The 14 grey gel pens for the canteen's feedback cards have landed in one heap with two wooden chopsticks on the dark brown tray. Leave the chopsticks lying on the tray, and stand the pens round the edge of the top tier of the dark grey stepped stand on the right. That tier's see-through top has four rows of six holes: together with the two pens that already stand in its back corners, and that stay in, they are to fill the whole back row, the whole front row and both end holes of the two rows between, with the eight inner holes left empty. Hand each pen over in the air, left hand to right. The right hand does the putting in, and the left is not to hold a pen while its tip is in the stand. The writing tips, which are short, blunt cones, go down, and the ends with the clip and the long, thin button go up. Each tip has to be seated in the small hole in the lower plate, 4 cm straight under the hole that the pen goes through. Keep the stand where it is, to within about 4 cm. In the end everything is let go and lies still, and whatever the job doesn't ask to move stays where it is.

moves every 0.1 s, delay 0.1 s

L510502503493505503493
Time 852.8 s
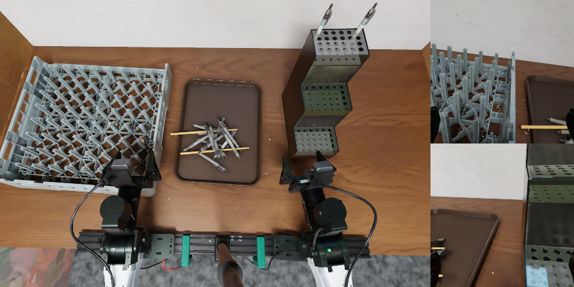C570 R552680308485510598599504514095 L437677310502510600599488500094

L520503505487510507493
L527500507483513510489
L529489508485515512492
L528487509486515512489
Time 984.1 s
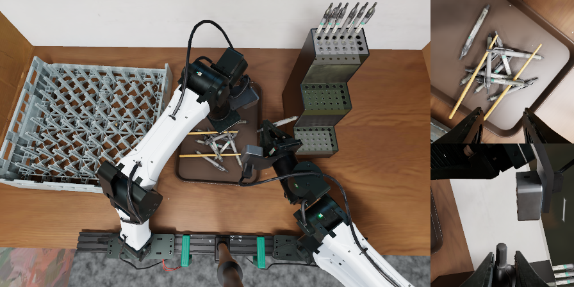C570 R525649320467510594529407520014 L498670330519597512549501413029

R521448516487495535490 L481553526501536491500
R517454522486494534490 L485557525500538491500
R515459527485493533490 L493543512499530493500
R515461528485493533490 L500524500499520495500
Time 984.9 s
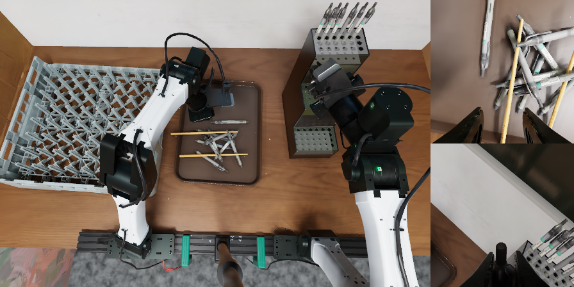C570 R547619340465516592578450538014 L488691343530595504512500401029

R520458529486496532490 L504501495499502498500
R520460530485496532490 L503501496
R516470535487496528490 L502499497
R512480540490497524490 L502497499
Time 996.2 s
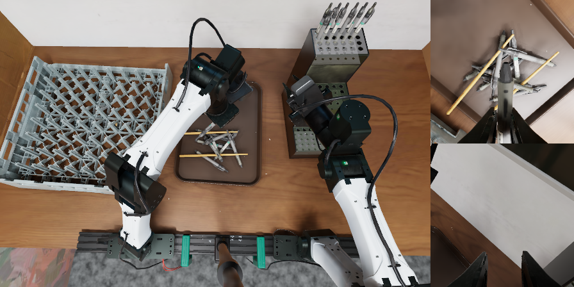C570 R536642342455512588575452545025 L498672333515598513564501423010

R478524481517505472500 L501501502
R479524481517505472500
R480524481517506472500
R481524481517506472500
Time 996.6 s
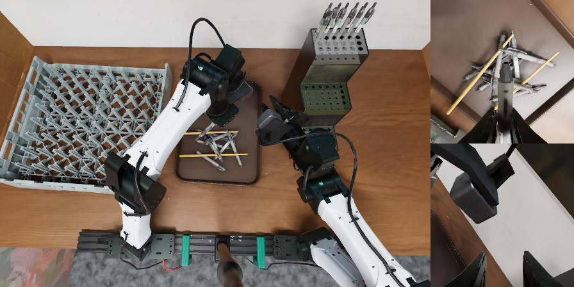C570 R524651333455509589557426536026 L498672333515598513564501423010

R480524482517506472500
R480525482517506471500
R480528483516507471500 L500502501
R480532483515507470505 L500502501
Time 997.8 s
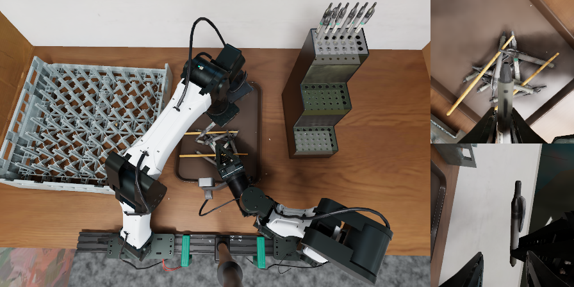C570 R494678315457501590482402493030 L498672334515598513564501423010

R492487518504502501500
R495490509
R496491507
R496491507502500502500
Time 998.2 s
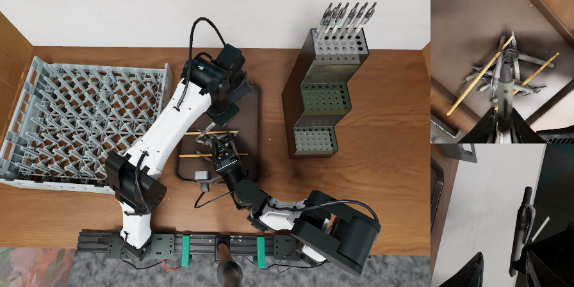C570 R493678319459501591478403491030 L498672334515598513564501423010

R496491507502500503500
R496493505
R498497503
R499498502
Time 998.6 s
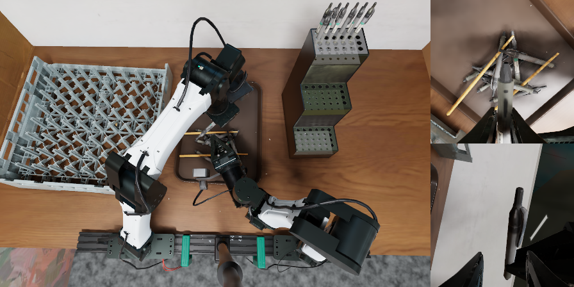C570 R492676320459499591480403489030 L498672334515598513564501423010

hold
hold
hold
hold
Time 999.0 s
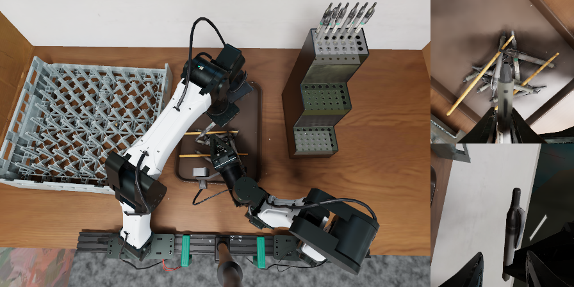C570 R492676321459498591480403489030 L498672334515598513564501423010

L506503496500502500492
L512506492500504500491
L516506487499505500492
L521507482499507500492
L523507480499508500491
L523506479499508501491
L516505485499506500491
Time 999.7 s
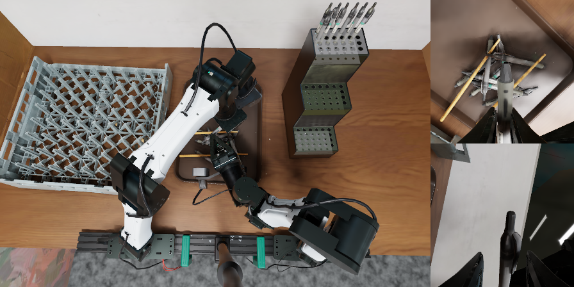C570 R491676321459498591480403489030 L504673330515598512558501419010

L509504491499503500491
L503504496
L502504496
L502504496
L502504496
L502504496
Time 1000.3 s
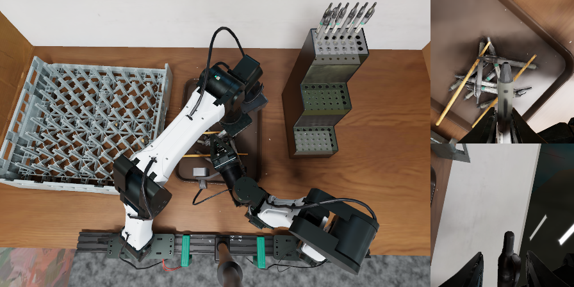C570 R491676321459498591480403489030 L506673327516598511556500417010

L502503497
L502501497
L501500498
L501499499
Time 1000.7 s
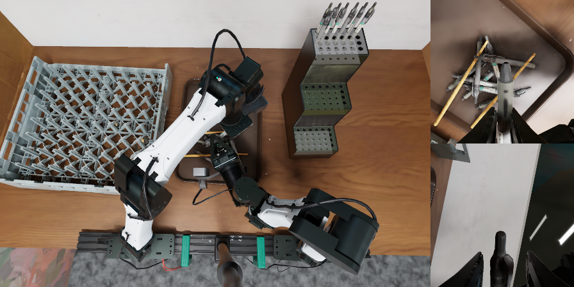C570 R492676321459498591481403489031 L506675327515598510555500417010

L501498499
L501498499
L501498499
L500498500
L500498500
L500498500
L500498500
hold
R500500500500500500470 L500498500
R500500500500500500470
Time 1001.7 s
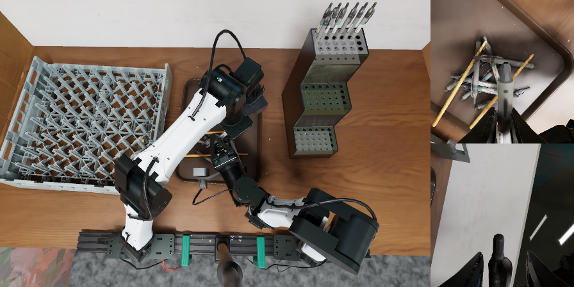C570 R492676321459498591481402489022 L507675326516598510555500417010

R500498499500500500487
R499498499500500499487
R500498499500500499487
R500498499 L500499500500500500515
R500498499 L500499500500500500515
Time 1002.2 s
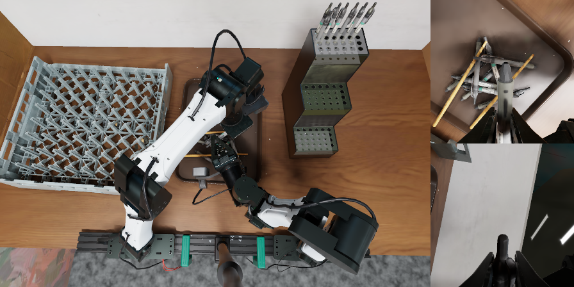C570 R492676321459499591481402490014 L507674327516598510555500417011

R500498499 L500499500501500500512
R500497499
R499498499
hold
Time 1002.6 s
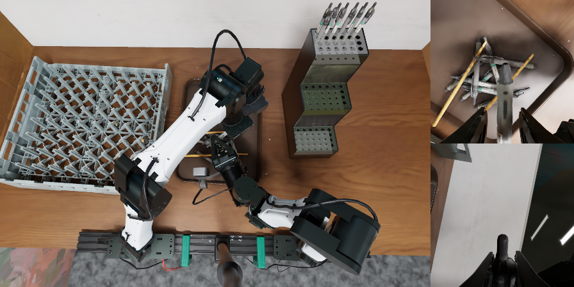C570 R492676321459499591480402490014 L507674326516598510555500417024

L496482498500500500507
L493464496500500500507
R523489499496501509490 L497466500
R546478498492503518490 L502484507503501498500
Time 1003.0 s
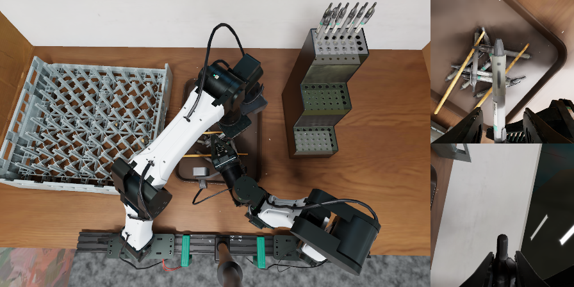C570 R492676321459499591480402490014 L505667324515598510555500417030

R563465495490504527490 L501504506
R564466493488503531490 L500507505
R560466492487502532490 L500507505
R558460492488502535490 L499508504
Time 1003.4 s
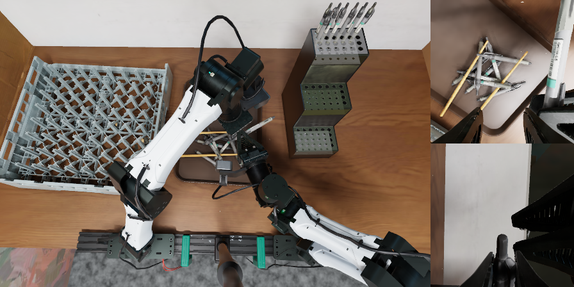C570 R512663320466500594500400500014 L506663325518598512555500417030

R552460495488500535490 L499507504
R547452500489500537490 L500505504
R541449507490499537490 L500501503
R537450512490497537490 L500499502
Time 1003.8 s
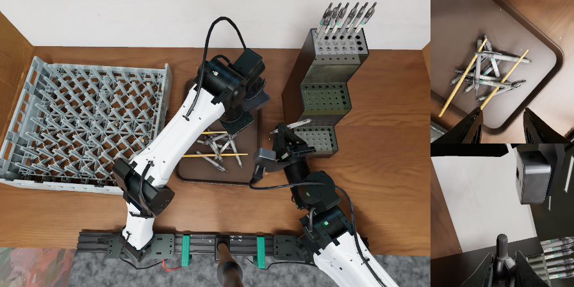C570 R535650319476503597531406510014 L506665325516598510555500416030

R533457520489496536490 L500505499502491500500
R529460526488495536490 L499513496502482500500
R526465532486494535490 L496519491501474500500
R527466534486494535490 L496514486502470500500
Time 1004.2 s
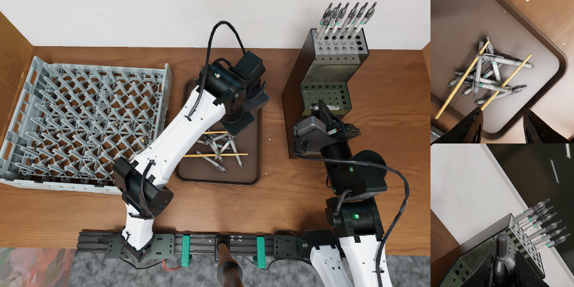C570 R552633326482503598561422514014 L507670326515598512561500421030

R529464535487495535490 L496508486504468499500
R530463534487496535490 L496508487505467498500
R532464535487497535490 L494511489505466499500
R534465536488498535490 L494512489504465499500
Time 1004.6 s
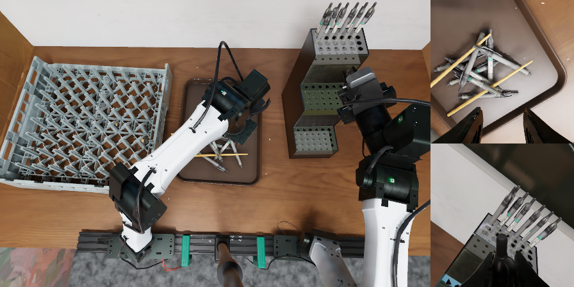C570 R566620338482511598583448521014 L507676323511598518580502440030

R535463536488500534490 L494513489505465499500
R537464536488500534490 L494513490505465498500
R533473542490501531490 L493512490506465498500
R529483547491501527490 L493511490506465498500
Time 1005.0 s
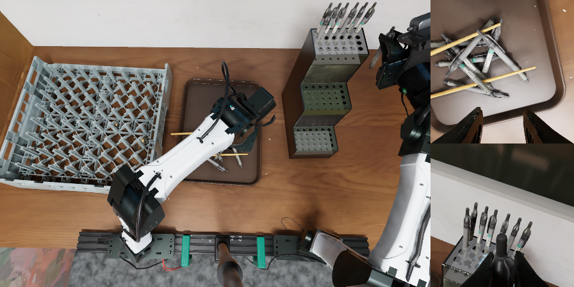C570 R579605349481516597595479522014 L507682320504597523594504467030

R517507555492499520490 L494511490507465498500
R511524561495500513490 L494511491507465498500
R505531555496500509490 L494512491507465498500
R501529548496500506490 L494514492507465499500
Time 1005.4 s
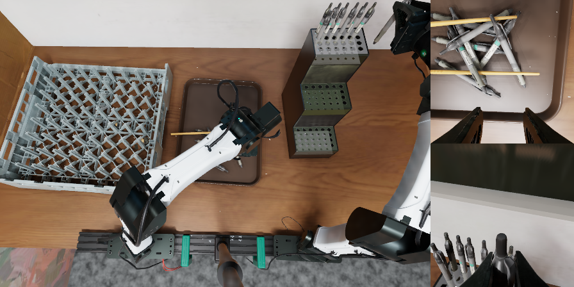C570 R585605365478517596597496523014 L507687317497596527600504497030

R501517530498501504490 L494518492506466499500
R502508517 L494522492506466500500
R501504509 L493520494504475501500
R501505508 L493515496503483502500
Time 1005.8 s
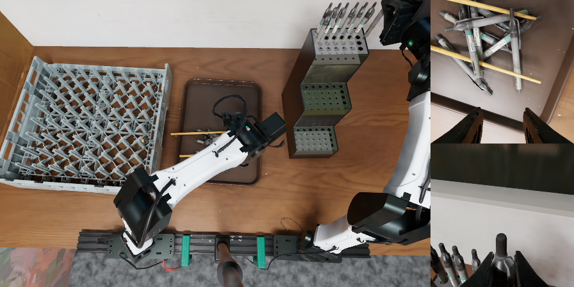C570 R585610373477519596597499523014 L507690314490595529596502527030

R501505508 L493508498503490502500
R501506508 L494507498502494502500
R501507506 L495507498502496502500
R501505504 L495507497501498503500
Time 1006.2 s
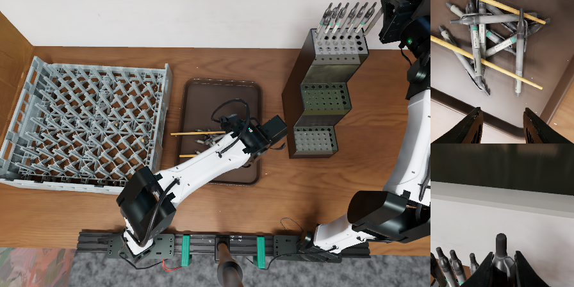C570 R585610375478518596597501523014 L507692314488595529593501537030

R500502501 L496506498
L498503499
L498502500
hold
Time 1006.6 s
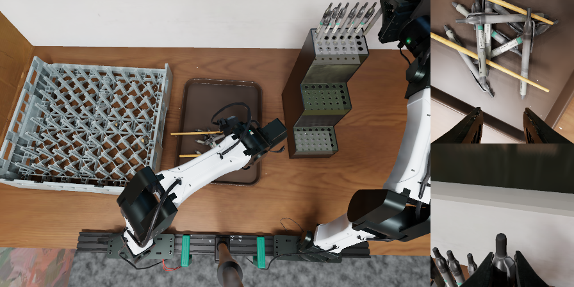C570 R585610375478519596597501522014 L506693314485594530592502538030

hold
hold
hold
R500502504 L506517514498499501500
R500504507501500499490 L512534528495498502500
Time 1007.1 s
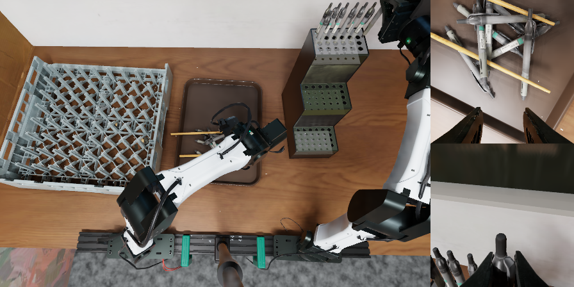C570 R585611375478519596597501522014 L506694314485594530592503538030

R500506509 L516545538493497503494
R500507508 L516542544493497501494
R501509506 L512529534496498498500
R501510504 L507521523498500496500
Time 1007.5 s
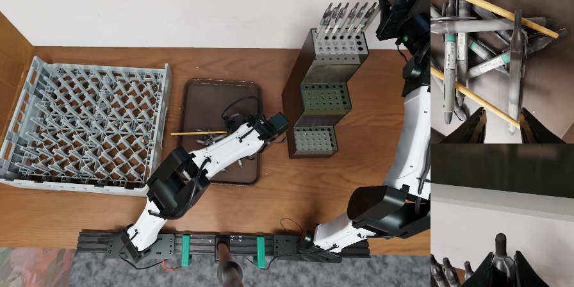C570 R585611377478516596597500523014 L509711324477595523590512541025

R502512502 L505507512499501496500
R501513501 L504499507499501496500
R501518501497500501490 L502498505
R500517500 L502498505
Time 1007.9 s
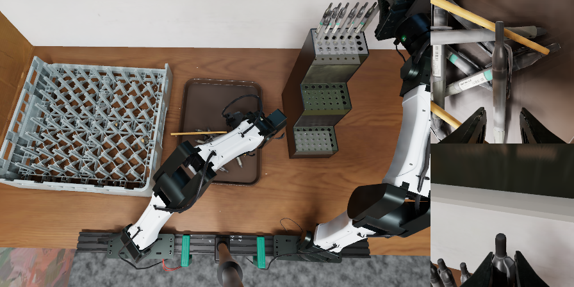C570 R585612379478516596597499523014 L510715327478595523590511541025

R500513499 L501497504
R500509498 L501497504
R499505497 L502497504
R499505497 L503497503
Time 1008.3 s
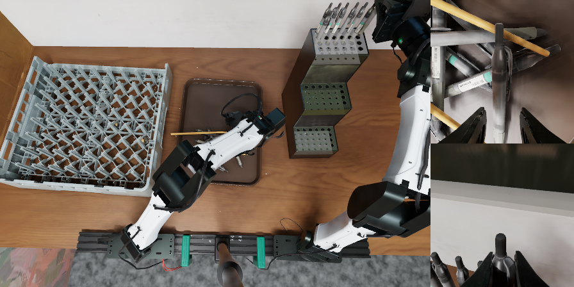C570 R586615379478517596597500523014 L510715327479595522590511541025

R499505497 L504497503
R499505497 L503497502
R499502497 L501498501
R499498496
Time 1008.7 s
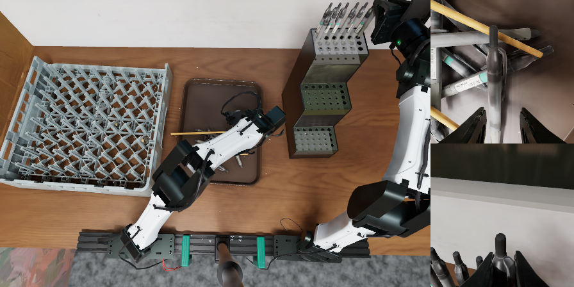C570 R586617379478518596597501522014 L511714328481596521591509541025

R499496496
R499495496
R499494497
R499496498
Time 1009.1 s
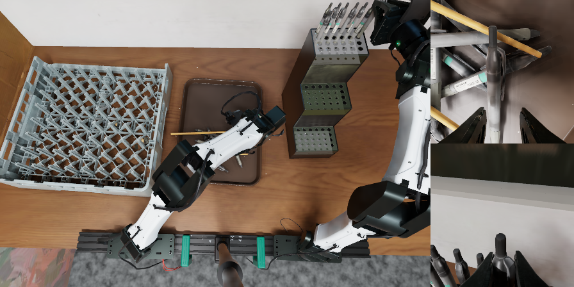C570 R585617379478518596597501522014 L511714328481596521591509541025

R500498499
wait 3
R500500499 L498504499499500502500
R500501499 L496508497498500503500
R500503499 L496512497498500504500
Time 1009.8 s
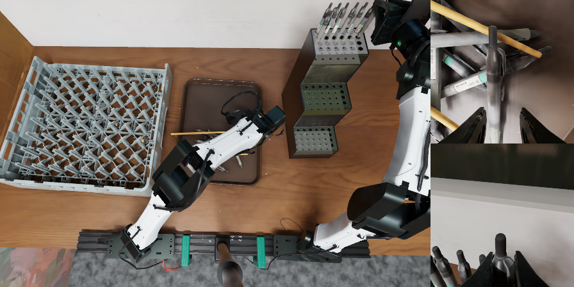C570 R585616378478518596597501522014 L511715328480596521591509541025

R500505500 L495514497497500504500
R501506502 L495513497497500504500
R501507503 L496511497498500504500
R501507503501500497490 L496509498498500503500
